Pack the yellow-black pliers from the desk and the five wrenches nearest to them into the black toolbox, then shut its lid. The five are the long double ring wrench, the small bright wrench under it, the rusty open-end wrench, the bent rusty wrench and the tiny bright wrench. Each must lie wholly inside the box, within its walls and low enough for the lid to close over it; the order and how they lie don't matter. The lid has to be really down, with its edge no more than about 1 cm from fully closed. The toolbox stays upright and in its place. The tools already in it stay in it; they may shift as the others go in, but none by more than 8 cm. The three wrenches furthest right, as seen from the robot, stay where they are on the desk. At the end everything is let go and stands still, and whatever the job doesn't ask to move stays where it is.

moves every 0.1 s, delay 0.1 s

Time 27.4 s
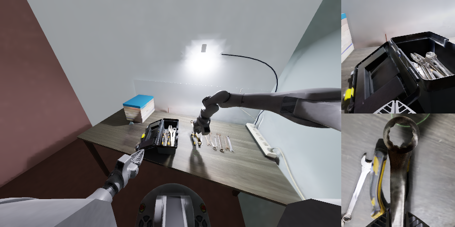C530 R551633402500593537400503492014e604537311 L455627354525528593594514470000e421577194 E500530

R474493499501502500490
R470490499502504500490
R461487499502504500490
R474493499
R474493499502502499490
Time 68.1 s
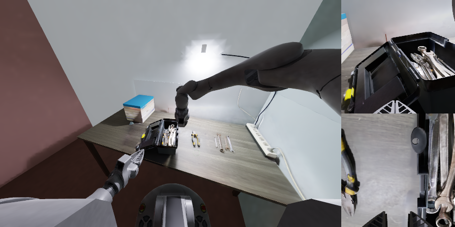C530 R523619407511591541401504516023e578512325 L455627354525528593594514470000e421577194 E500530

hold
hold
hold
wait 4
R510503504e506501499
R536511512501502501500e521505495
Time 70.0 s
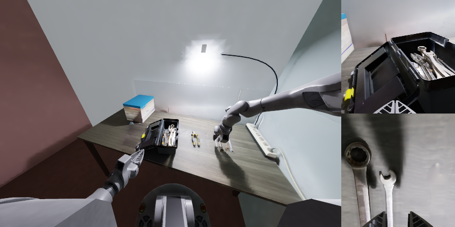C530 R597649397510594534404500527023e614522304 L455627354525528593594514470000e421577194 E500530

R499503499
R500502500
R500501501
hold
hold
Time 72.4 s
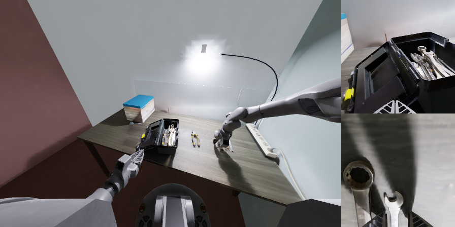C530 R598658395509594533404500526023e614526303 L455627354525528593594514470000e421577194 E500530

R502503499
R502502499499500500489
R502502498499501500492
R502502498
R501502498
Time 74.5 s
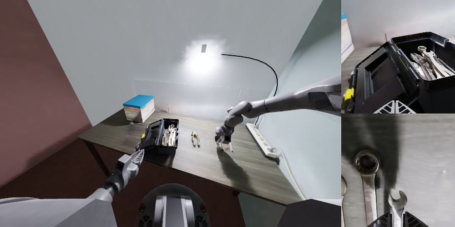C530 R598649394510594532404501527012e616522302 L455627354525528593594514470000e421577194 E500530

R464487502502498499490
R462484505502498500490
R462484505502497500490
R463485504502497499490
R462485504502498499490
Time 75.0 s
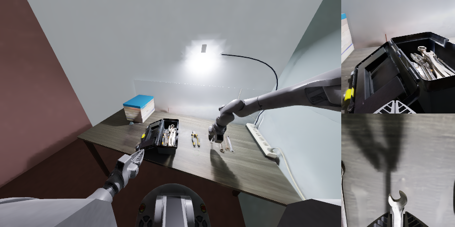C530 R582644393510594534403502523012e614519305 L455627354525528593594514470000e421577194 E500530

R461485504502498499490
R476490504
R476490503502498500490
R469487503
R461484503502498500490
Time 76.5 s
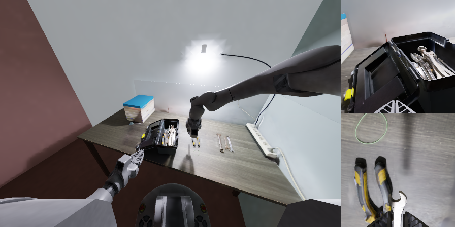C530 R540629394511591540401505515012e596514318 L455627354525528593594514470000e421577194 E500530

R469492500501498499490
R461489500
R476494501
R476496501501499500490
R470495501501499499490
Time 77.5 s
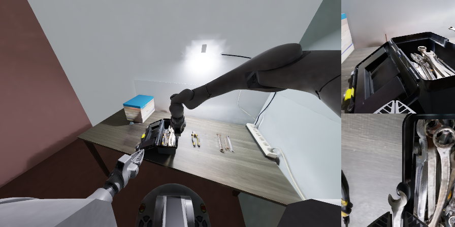C530 R514624393511590542401508511012e576513325 L455627354525528593594514470000e421577194 E500530

R475501500
R481513499e480503503
R481524500e477510503
R481524501
R489527500
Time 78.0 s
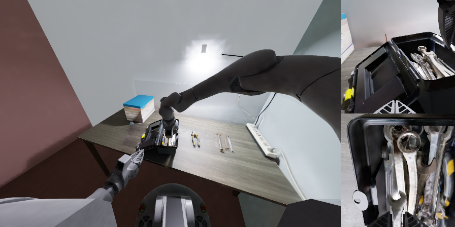C530 R502629393511590543401508510012e565516327 L455627354525528593594514470000e421577194 E500530

R497532500
R500530501
R499525501
R499513502501499500514
R500505501501499500512
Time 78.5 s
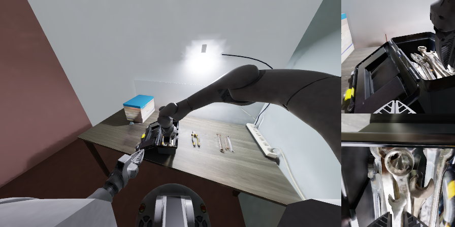C530 R500641393511590542401508510012e561524327 L455627354525528593594514470000e421577194 E500530

R500501502500500500511
R500500502
hold
hold
R500491500
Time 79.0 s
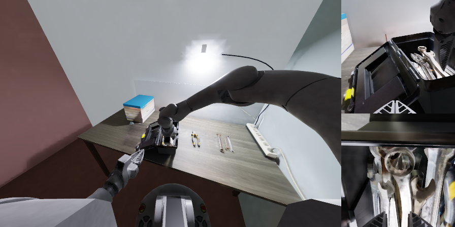C530 R500642393511590543401508510022e561524327 L455627354525528593594514470000e421577194 E500530

R501481500
R501466501
R502458502
R512458502
R523461501e523462496
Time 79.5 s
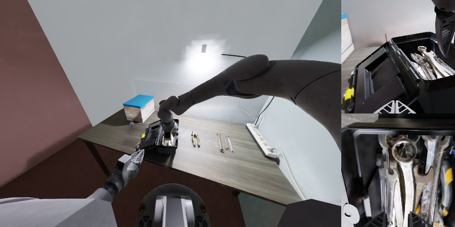C530 R502630392511590542401508509022e564517327 L455627354525528593594514470000e421577194 E500530

R517475501e516473496
R507488504
R501497502
hold
hold
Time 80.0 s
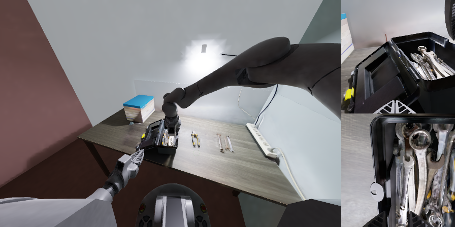C530 R507622392511590543401508509022e569509326 L455627354525528593594514470000e421577194 E500530

hold
hold
hold
R513502506499499501518
R527505512498498502518
R521502511499499501510
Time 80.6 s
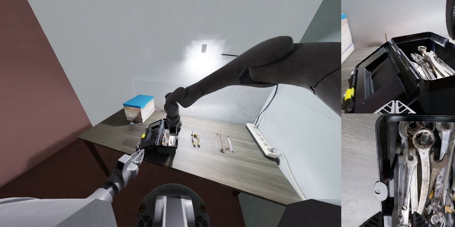C530 R510623393510591541401507508034e571509326 L455627354525528593594514470000e421577194 E500530

R521501512500499501529
R527502516499498501528
R536504519498498501515
R524501515
R523505513500499501514
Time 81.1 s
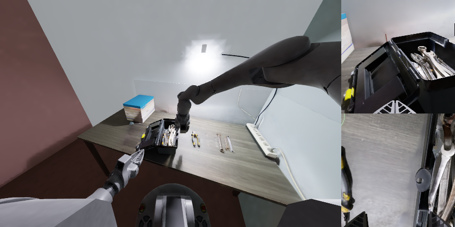C530 R523625399506592539400505505066e581509324 L455627354525528593594514470000e421577194 E500530

R527510515500498501514
R534514517499499501508
R523511511
R522514510499499500500
R525520512498498501500
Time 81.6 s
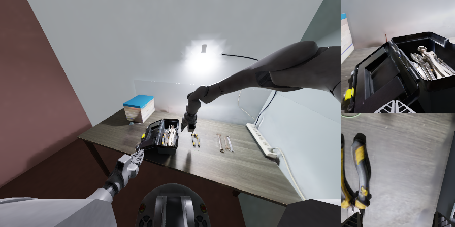C530 R534629405504592538400503503079e586511322 L455627354525528593594514470000e421577194 E500530

R531524513
R522518508
R521518508499499500500
R522518510
R524519509499499500500
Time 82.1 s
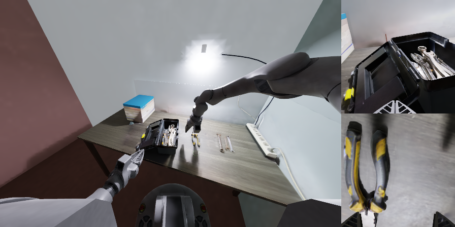C530 R545638410501593536400501500079e589516322 L455627354525528593594514470000e421577194 E500530

R519516507
R515512505
R512510504499500500500
R510510503
R510509503
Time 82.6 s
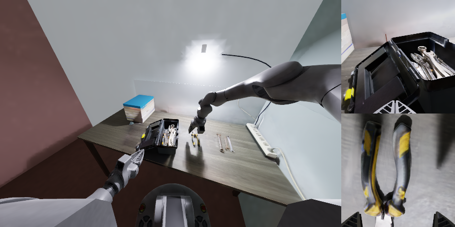C530 R552643413500594535400500500079e589521322 L455627354525528593594514470000e421577194 E500530

R508508502
R507507502
R506506502
R505506502499499499500
R505506502
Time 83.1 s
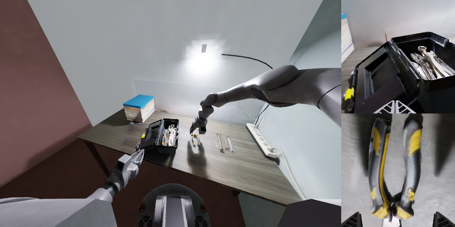C530 R555645415500594535400500500079e589523322 L455627354525528593594514470000e421577194 E500530

R506506501
R505505501
R503503500
R502503500
R502503500
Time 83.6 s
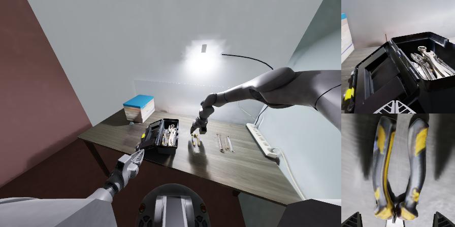C530 R556646415500594534400500499079e588524322 L455627354525528593594514470000e421577194 E500530

R502503500
R502502500
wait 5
R499507501500502500500
R499514502500504500500
R497519502500503501500
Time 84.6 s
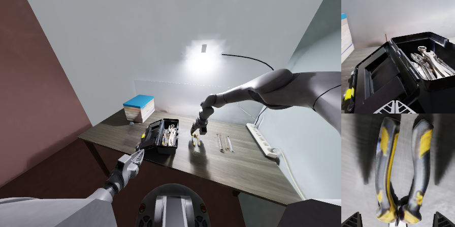C530 R557648415502594534400502500079e588526322 L455627354525528593594514470000e421577194 E500530

R495519502
R495515502
R496510502
R497506503
R497503503
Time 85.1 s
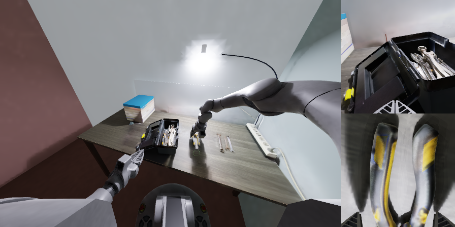C530 R557656415502594533400501502079e585531322 L455627354525528593594514470000e421577194 E500530

R497501503501500501495
R497500503501500501495
R497500502501500501460
R497500502500500500460
R499499501500501500460
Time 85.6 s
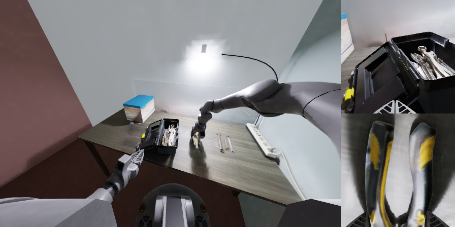C530 R557657415501594534400500502061e585532322 L455627354525528593594514470000e421577194 E500530

R499500501500501500460
R499500501501501501460
R499496501
R499492501
R499487502
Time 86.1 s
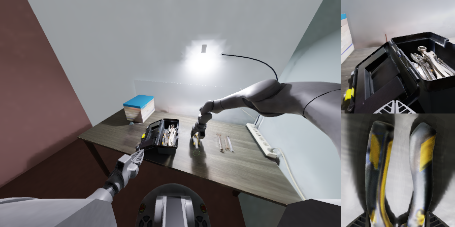C530 R557657415501594534400500502061e586532322 L455627354525528593594514470000e421577194 E500530

R498482504
R497477503
R497474502
R497481503
R496490504
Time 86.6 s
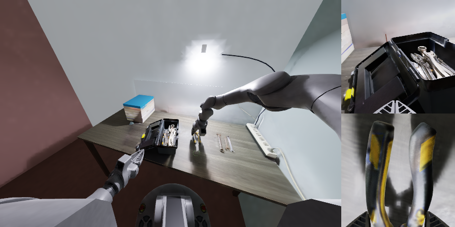C530 R558649415502594534400501502061e588527322 L455627354525528593594514470000e421577194 E500530

R496495502
R496495502
R496496503
R496496503
R496497502
R498498502
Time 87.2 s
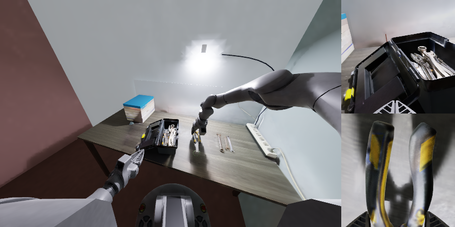C530 R557648415501594534400500502060e588525322 L455627354525528593594514470000e421577194 E500530

hold
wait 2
R492489499
R484479497
R474466496502500500490
R470459496
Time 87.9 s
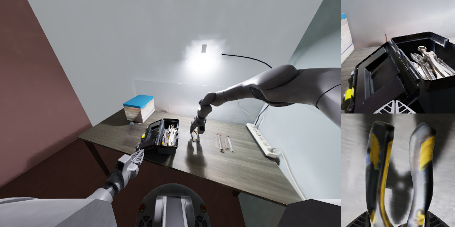C530 R552642414501594534400500503060e588522322 L455627354525528593594514470000e421577194 E500530

R466456496503501500490
R466457496503501499490
R464469495
R465480496502501500490
R467487494
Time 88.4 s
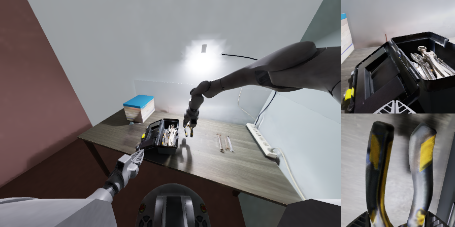C530 R535624411502593537400501504060e585511323 L455627354525528593594514470000e421577194 E500530

R466492493502501500490
R464497493
R464500493502500499490
R464502492502500499490
R463503490
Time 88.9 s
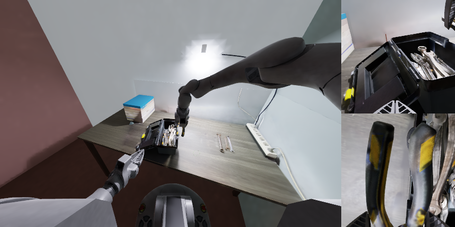C530 R518620408503591540400501506060e577509325 L455627354525528593594514470000e421577194 E500530

R463503490501501500490
R464503491
R464504492502501500490
R464504492
R471517493
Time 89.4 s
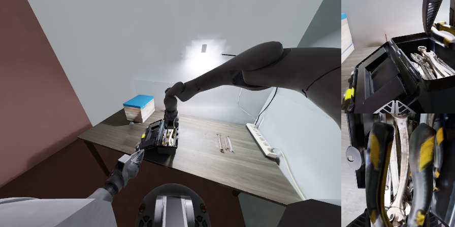C530 R500620404504590543400500507060e566512327 L455627354525528593594514470000e421577194 E500530

R478529495501501500490
R486529496
R494530498
R501534501
R503532500
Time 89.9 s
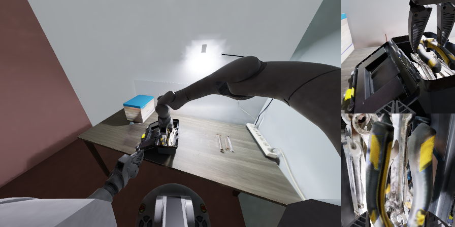C530 R491631402503590543400500508060e557520327 L455627354525528593594514470000e421577194 E500530

R502527500
R502516501500500499514
R503508501500500499513
R503504501501500499512
R503504500
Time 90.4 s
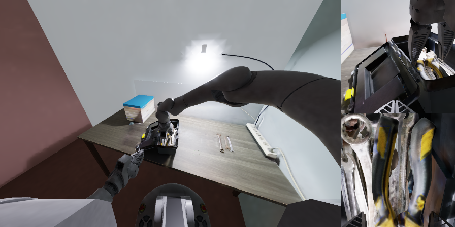C530 R491638402504590543400500509070e556525327 L455627354525528593594514470000e421577194 E500530

R503504500
R504504500
R503503500
R503487500
R504471500
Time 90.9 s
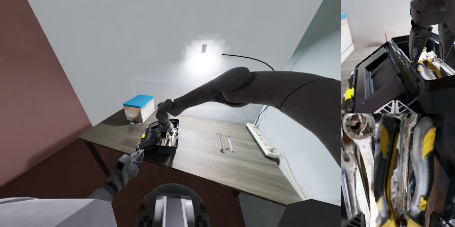C530 R492638402504590544400501508071e557524327 L455627354525528593594514470000e421577194 E500530

R513455500
R522450499
R516466501
R504484502
R498496499
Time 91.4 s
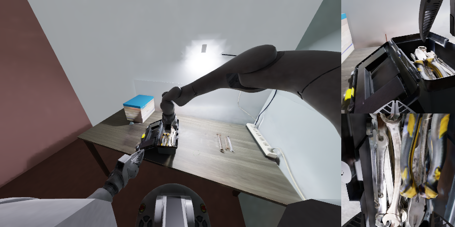C530 R499623401505590544400501509071e564513327 L455627354525528593594514470000e421577194 E500530

R497497498
R498498499
hold
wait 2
R512498508e508498500
R543491527501499500500e527493497
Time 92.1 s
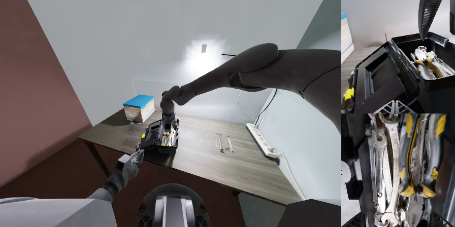C530 R499622401504590544400501508071e567511326 L455627354525528593594514470000e421577194 E500530

R582485544e548487492
R607483543e560485486
R603485529500502500500e556488482
R574491514e539493486
R535496506e517497493
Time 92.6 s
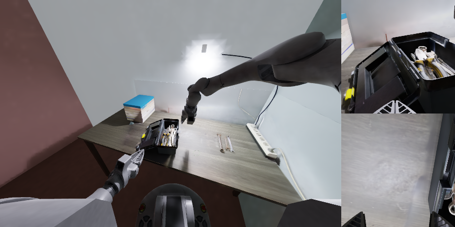C530 R537617415504590544400501507071e586507322 L455627354525528593594514470000e421577194 E500530

R511499502
R503501500
R503502500
R503502501
R504502501
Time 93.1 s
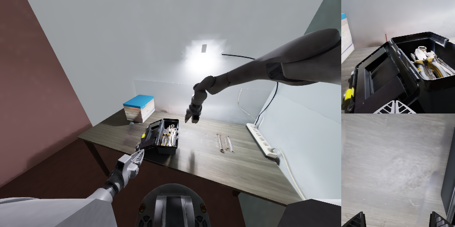C530 R542616416504590544400500508071e590506320 L455627354525528593594514470000e421577194 E500530

R503501501
hold
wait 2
L501515505
L502529510
L501523510500501500500
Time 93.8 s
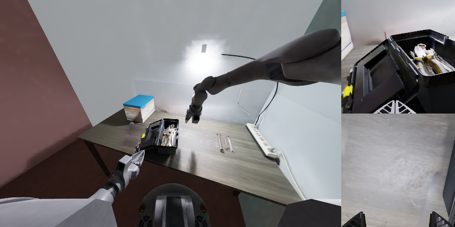C530 R542616416504590544400501508071e590506320 L456631355525528592594513470000e421578195 E500530

L500522511
L501528512
L502523509
L501522511
L502528514501501500500
